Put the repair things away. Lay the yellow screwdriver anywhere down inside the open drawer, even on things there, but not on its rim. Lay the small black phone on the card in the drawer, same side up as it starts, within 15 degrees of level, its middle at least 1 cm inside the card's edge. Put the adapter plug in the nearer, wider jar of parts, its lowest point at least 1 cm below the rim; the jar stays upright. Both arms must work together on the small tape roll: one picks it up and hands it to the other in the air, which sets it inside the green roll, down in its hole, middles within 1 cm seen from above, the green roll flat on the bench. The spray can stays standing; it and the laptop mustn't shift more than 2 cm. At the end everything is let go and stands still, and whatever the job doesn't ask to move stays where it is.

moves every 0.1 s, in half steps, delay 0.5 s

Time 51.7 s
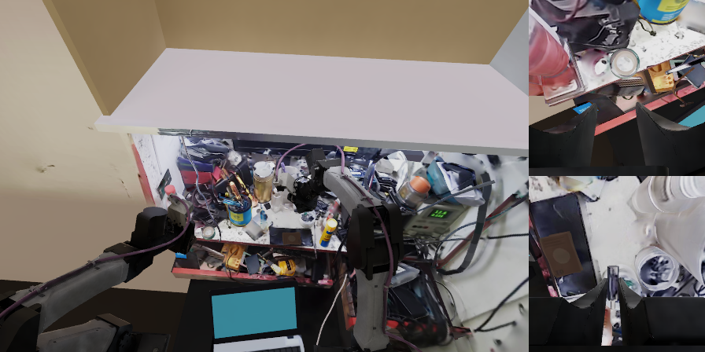C548 R537684378457589513523497597013 L445684351536561571590497457045

R502486490499506504490
R502486490499506504490
R502486490499506504490
R502486490499506504490
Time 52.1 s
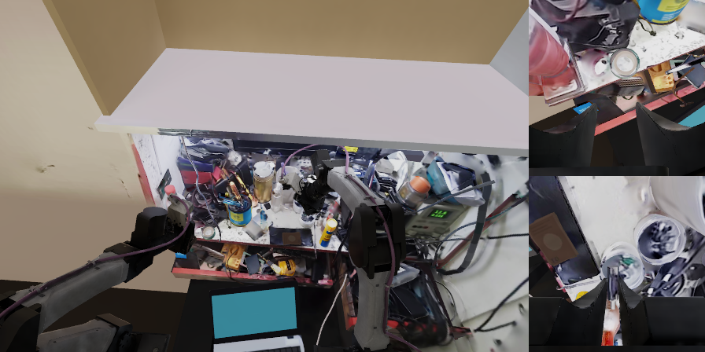C548 R543687378466593514537499593013 L445684351536561571590497457045

R499484494501504504490
R497480497
R496478499
R496478501505500505490
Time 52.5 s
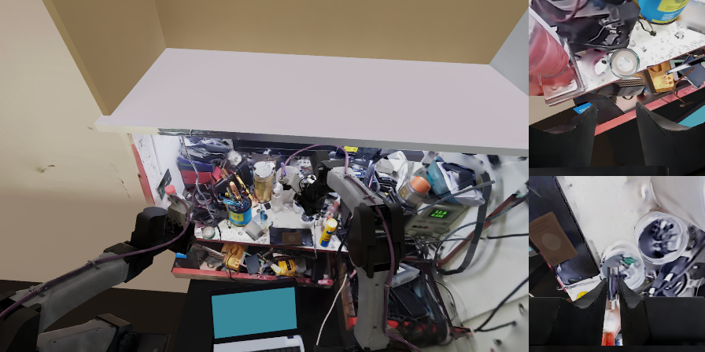C548 R544688378467593514538500592013 L445684351536561571590497457045

R496480501
R496488501
R496498499
hold
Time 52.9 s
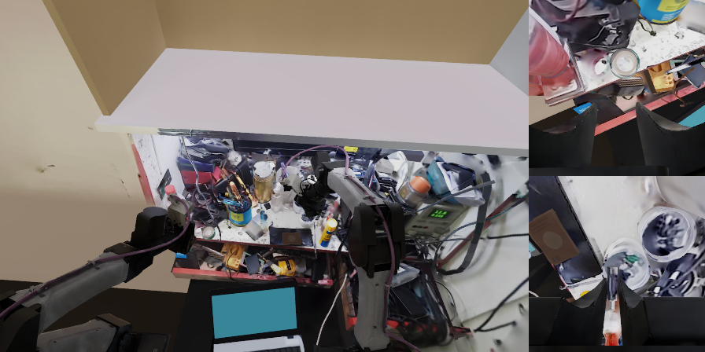C548 R544689376467594512540502591013 L445684351536561571590497457045

hold
hold
hold
R499494514504500499490
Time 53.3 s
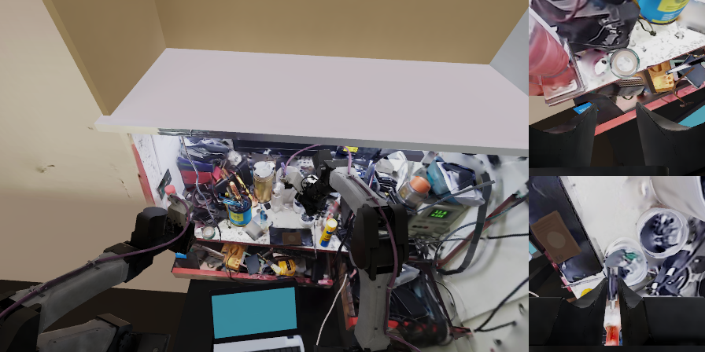C548 R544686376465593514541501591013 L445684351536561571590497457045

R500490527506500499490
R501500533506500499490
R504510540506500499490
R504534529
R502552521494500499490
R500558508490498498490
R500556502488498498490
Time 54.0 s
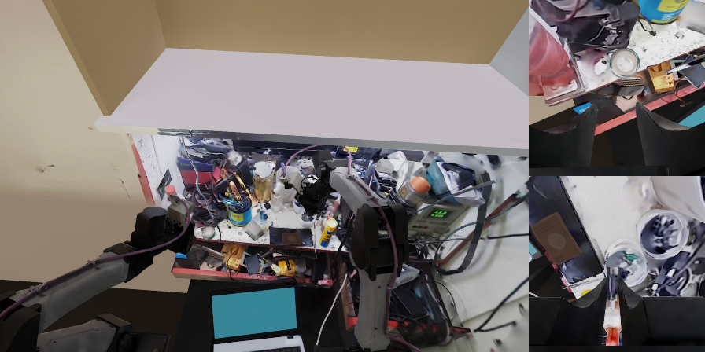C548 R544685377465592515540500591013 L445684351536561571590497457045

R499540504492498498490
R499532504
R501528506
R499528506
